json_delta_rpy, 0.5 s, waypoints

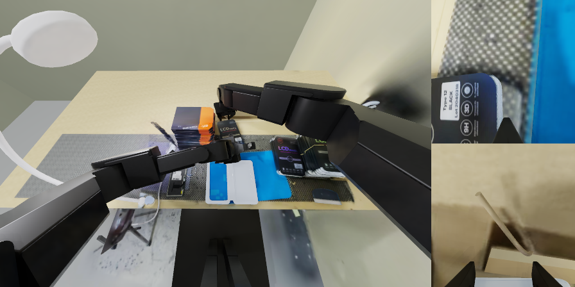R 651 -13 18, 1 0 -100, 22 -97 0, 42. L 465 -64 20, 42 -50 -76, -90 -18 -39, 0. Base. Camera 219 26 518, 49 1 -87, 1 -100 -1

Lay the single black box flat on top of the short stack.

{"right": {"position": {"x": 0.0, "y": 1.5, "z": 11.2}, "rotation": {"roll": -0.1, "pitch": 0.4, "yaw": 0.1}}, "left": {"position": {"x": 8.8, "y": 3.8, "z": 11.7}, "rotation": {"roll": 0.0, "pitch": -0.9, "yaw": 1.1}}, "base": {"forward": -0.1, "left": 0.0, "turn_left": 0.0}}
